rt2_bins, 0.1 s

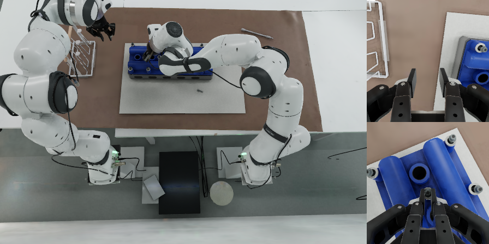R 505 186 115, 20 50 -84, 92 -40 -2, 12. L 554 375 191, 0 1 -100, 9 -100 -1, 37. Camera -181 -22 1149, 29 0 -96, 0 -100 0

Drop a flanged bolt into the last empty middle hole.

0 128 128 128 128 128 128 177 128 128 128 128 127 169 149
